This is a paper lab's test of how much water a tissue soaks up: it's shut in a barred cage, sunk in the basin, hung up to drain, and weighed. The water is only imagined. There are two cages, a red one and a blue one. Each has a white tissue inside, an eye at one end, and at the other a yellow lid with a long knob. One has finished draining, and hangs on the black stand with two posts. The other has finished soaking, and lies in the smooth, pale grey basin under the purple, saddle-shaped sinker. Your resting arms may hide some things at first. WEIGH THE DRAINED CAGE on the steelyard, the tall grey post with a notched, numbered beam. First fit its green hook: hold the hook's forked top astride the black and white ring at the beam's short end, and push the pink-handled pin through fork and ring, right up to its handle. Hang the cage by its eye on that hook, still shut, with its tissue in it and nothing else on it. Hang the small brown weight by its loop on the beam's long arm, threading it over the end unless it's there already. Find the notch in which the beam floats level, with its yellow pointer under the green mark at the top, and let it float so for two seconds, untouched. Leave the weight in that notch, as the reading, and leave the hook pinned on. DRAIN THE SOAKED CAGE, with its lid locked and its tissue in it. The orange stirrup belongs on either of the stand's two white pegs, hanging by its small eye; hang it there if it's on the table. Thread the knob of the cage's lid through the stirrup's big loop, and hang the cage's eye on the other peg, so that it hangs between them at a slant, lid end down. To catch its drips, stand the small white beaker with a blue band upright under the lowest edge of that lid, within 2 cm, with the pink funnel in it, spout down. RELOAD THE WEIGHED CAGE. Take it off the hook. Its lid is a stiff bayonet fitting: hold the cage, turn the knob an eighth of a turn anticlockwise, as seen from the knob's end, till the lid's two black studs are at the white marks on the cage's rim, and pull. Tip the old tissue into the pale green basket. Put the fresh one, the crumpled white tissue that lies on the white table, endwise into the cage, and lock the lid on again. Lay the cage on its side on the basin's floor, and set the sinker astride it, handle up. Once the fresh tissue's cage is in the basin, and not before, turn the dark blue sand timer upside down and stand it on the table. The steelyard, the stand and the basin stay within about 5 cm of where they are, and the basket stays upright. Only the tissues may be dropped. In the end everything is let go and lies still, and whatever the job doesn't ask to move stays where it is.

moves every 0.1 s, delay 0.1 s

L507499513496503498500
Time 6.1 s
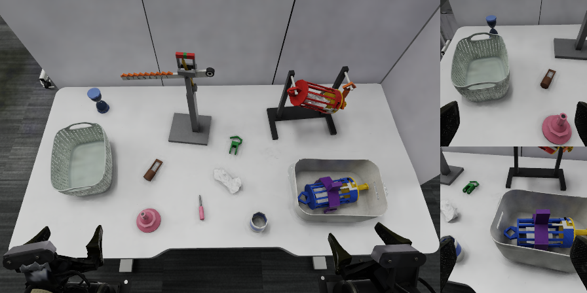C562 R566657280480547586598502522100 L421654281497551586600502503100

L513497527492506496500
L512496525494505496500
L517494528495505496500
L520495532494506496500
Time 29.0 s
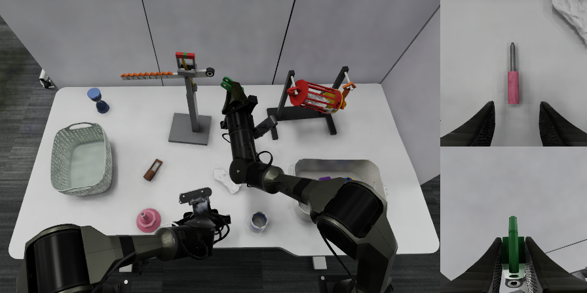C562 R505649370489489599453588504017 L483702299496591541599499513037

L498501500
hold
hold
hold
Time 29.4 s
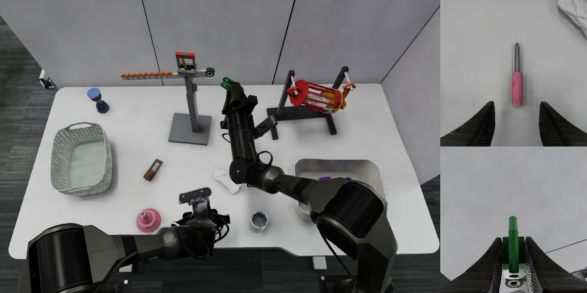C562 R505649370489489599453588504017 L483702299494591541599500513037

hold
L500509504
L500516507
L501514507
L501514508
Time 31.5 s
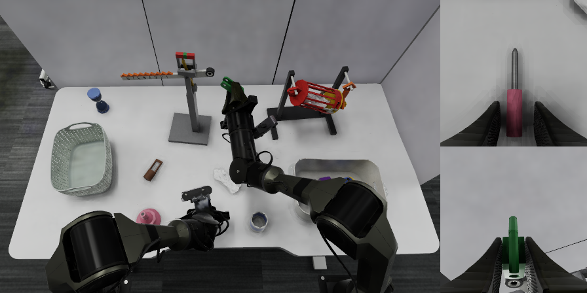C562 R505649370489489599453588504017 L483713304494591541599500514012

L500500500500501500487
L500500500500500500488
L500500500500500500488
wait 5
L500485500
L499470501
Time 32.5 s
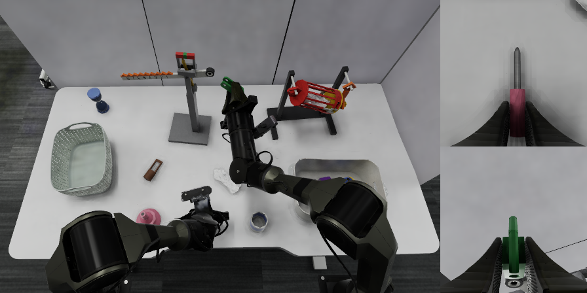C562 R505649370489489599453588504017 L483713304494591541599500513012

L499472502
L497467509500502499490
L495463515499504498490
L494456520499505497490
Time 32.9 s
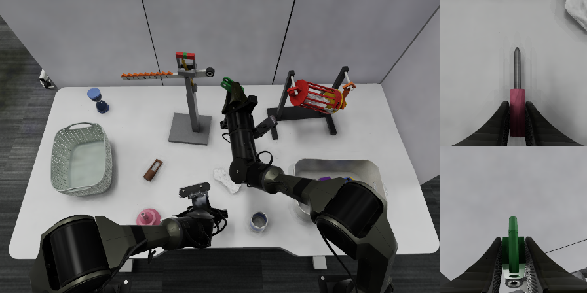C562 R505649370489489599453588504017 L481704305496592540600500510012

L496465515500504497490
L499465516500504495490
L501462519501504493490
L503456523501504491490
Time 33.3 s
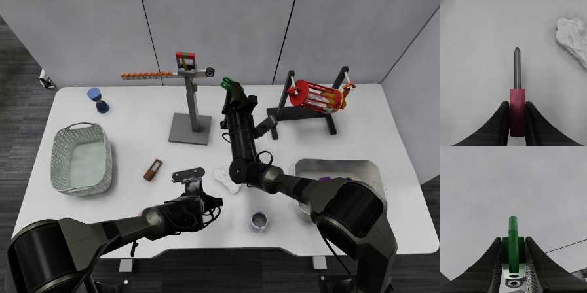C562 R505649370489489599453588504017 L479694311502592539600496505012

L503465518501503492490
L505466517502502491490
L507463519502502489490
L509456524503502486490
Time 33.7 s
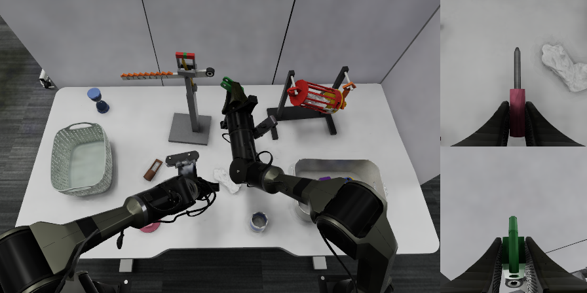C562 R505649370489489599453588504017 L480685317510591540599488503012

L508463519502502488490
R499500500 L509463518503503488490
R498499501 L511460520503503487490
R497498501 L512454524504503485490
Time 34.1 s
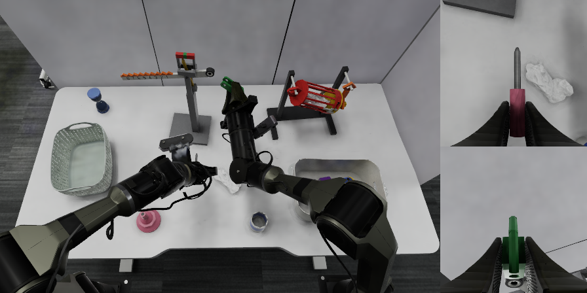C562 R505648370489489599453588504017 L481676323521589540597477501012

R497499500 L510461519504502487490
R497501500 L509461518504503487490
R496502500 L509458520504503487490
R495502500 L511452523504503485490
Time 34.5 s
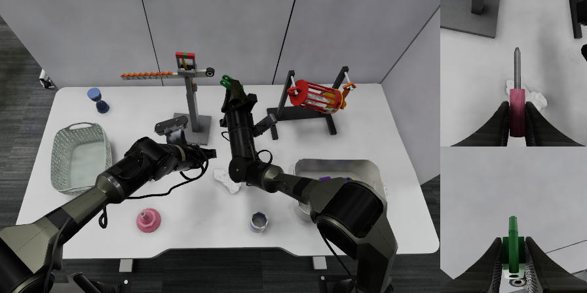C562 R505646371489487599453588506017 L483664331535584542593462498012

R495503500 L509461517503503488490
R495505500499500500490 L509463517503503488490
R495505500 L509462519502503488490
R495506501 L511458522502504486490
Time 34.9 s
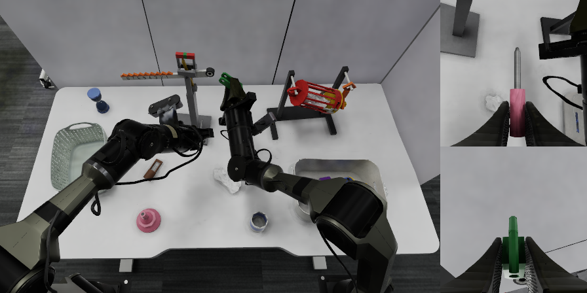C562 R504645371489486598452588507017 L485653338546577543587451495012

R495507501 L509466517502503489490
R495509501 L508472517502503491490
R495510501497500499490 L508477518502502493490
R495510501497500499490 L508479519502502493490
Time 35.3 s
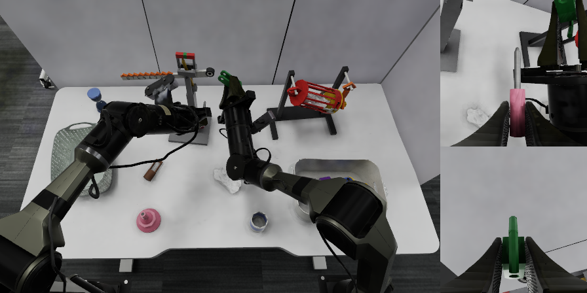C562 R504644371489486598452587508017 L487646344553573543582444493012

R495510501497500499490 L507480517502502494490
R495511501497500500490 L506484511501502495490
R495512501497500500490 L506487509501502497490
R495512500497500499490 L505490509
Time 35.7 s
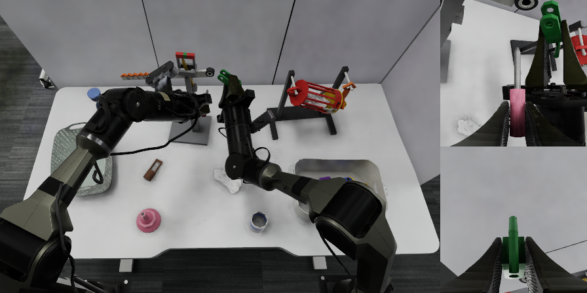C562 R503643371490486598452587508017 L488644348556570543580440493012

R496512500497500499490 L505491510
R496511500497499499490 L504491509
R497509500 L504491509
R498507500 L505490508
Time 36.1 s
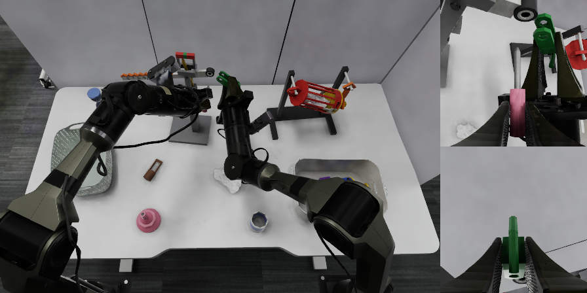C562 R502645371489488599453588506017 L488644352556571543580441493012

R499504500 L505490507
R500502500 L504490504
L503491502
L503491501
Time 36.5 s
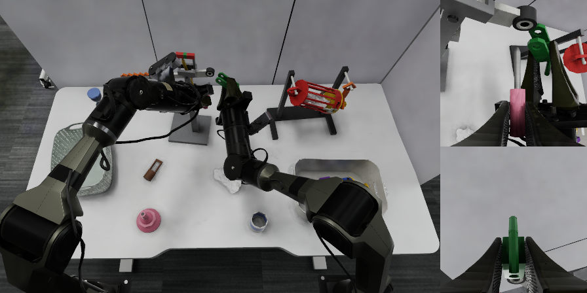C562 R502646371489488599453588505017 L488644353556571543580441493012

L504491501
L504491500
L504490500
L503492500
L502495500
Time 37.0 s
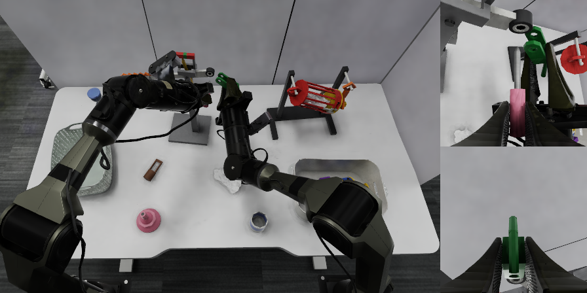C562 R502646371489488599453588505017 L489642354557570543579440492012

L501498499
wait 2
R498500501
R497500502501499500490
R496499502
R495498503
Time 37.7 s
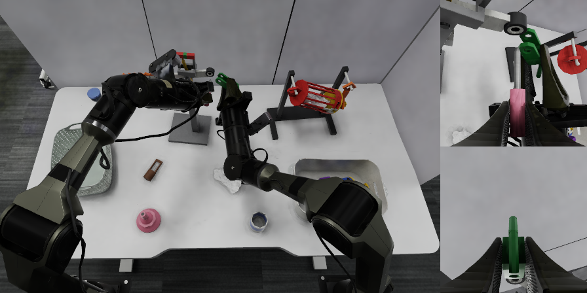C562 R502647371489489599452588505017 L489642354558569543579439491012

R494496504
R493494505
R494494505
R494494505
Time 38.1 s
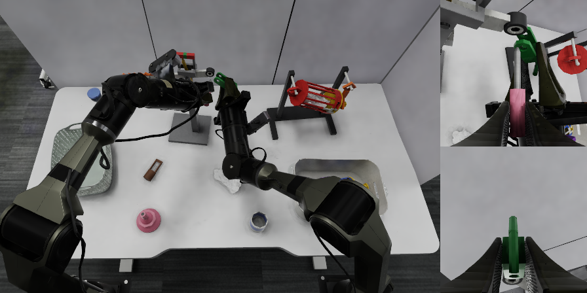C562 R501647372488489599452588504017 L489642354558569543579439491012

R494494504503498499490 L499500499
R494494503504496499490 L498500497499501500490
R494493504505493499490 L499500499
R493493504506491499490 L499500501
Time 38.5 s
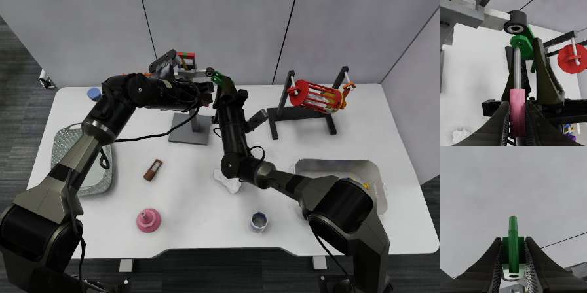C562 R499645373485486598452587505017 L489642353558570542579439491012

R492494503507489498490 L500499503
R493495503507489498490 L501498505
R492495503507489498490 L501499507
R492495503507489498490 L501501508
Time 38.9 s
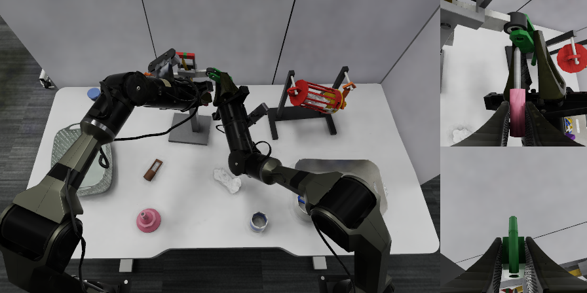C562 R497643374472479594452587505017 L489641354558569542579439491012

R495497502505492499490 L501502506
R497499501503496499490 L501502504
L501501502
L501501502
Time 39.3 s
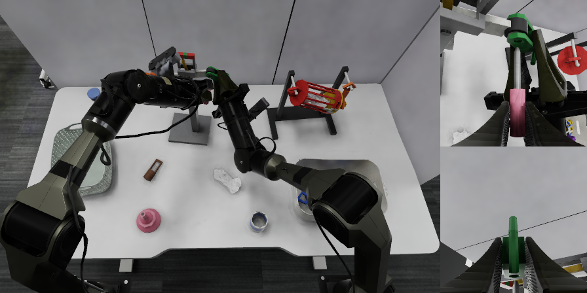C562 R496643375467477592452588505017 L489641355558570542579439491012

L501501502
L501501502
L501500502
hold
R501498500
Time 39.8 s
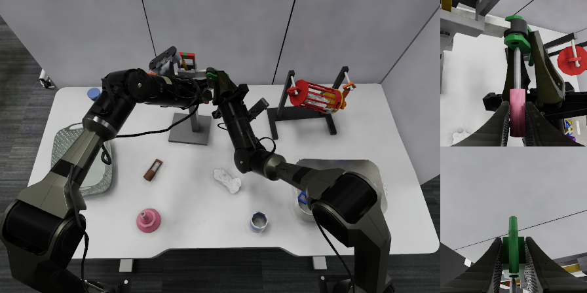C562 R495644375467477592452588505017 L489642355558570542579439491012

R501498500
R500498500
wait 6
L499501498500499500490
L498501495501498500490
L498501493
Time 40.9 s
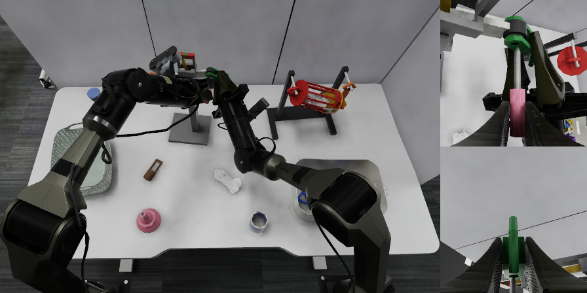C562 R496643375467477592453588505017 L489642355558570542579439491012

L497499493
L498496496503499499490
L499496500
L500496502
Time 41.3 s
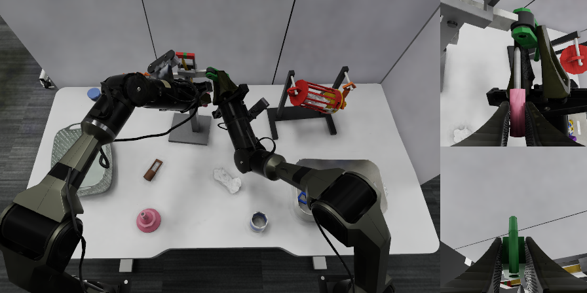C562 R496643375467477592453588505017 L488643354558570543579439493012

L500496504
L501496505
L501496506
L501498505
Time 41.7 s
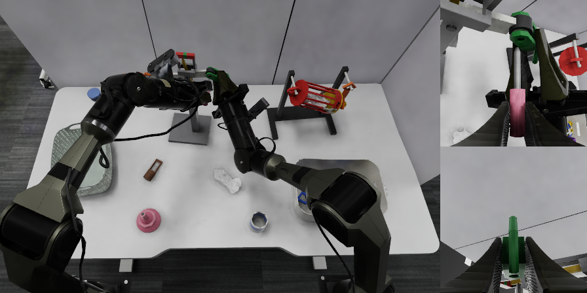C562 R496643375467477592453588505017 L489642355558569543579439492012

L500499503
L500499502
L500499502
L501499502
L501499502
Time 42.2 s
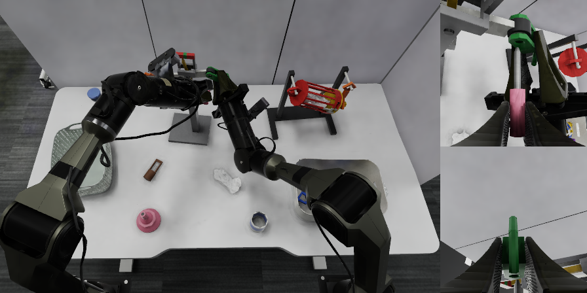C562 R496643375467477591453588505017 L489642355558569543579439492012

L500499501
hold
hold
hold
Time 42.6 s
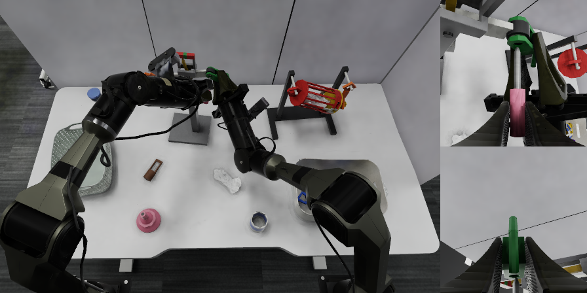C562 R496643375467477591453588505017 L489642356558568544579439491012

hold
L500499500
L500499501500499501490
L500499502
L500499503
L500501503
L500502503
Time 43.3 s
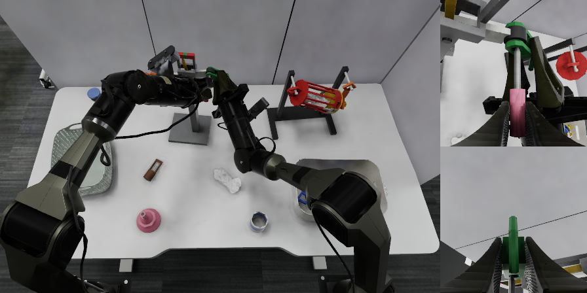C562 R496643375467477591453588505017 L489641357558568545579439491012

L499502503
L499502503
L499502502
L499502502
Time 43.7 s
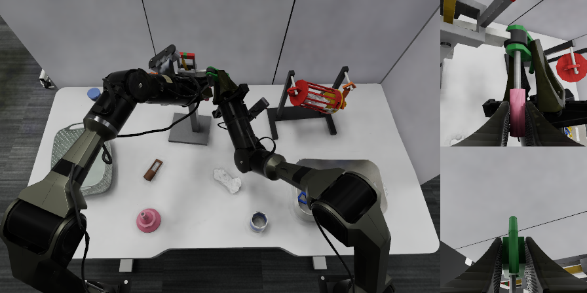C562 R496643375467477592453588506017 L489641358558568545578439492012

L499502502
L499501503
L499501504
L499501504
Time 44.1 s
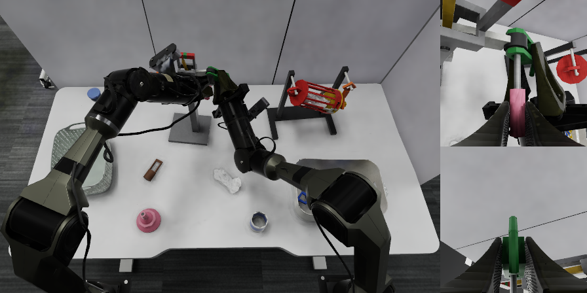C562 R496643375467476592452588506017 L489641359558568545579439492012

L499501503
L499501502
hold
hold
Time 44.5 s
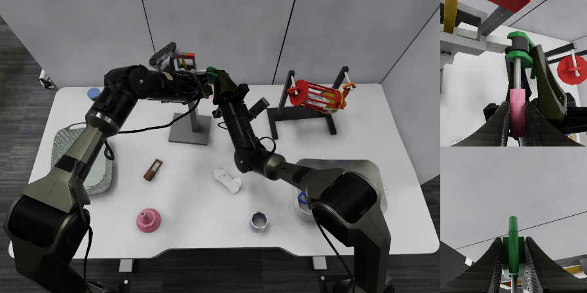C562 R496643375467476592452588506017 L489641359558568545579439492012

hold
hold
hold
hold
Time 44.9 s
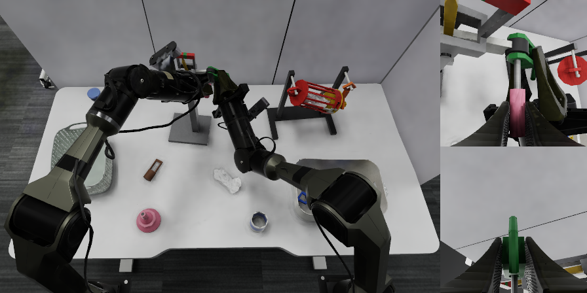C562 R496643375467476592453588506017 L489641360558569545579439492012

hold
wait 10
L501501504
L502501509
L502501511
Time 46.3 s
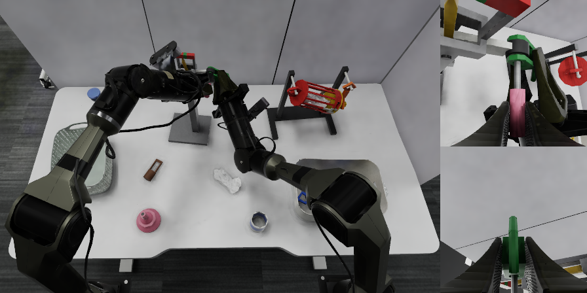C562 R496643375467477592453588506017 L489641361557569545579440492012

L503501510
L503500508
L503500507499502499490
L502501507
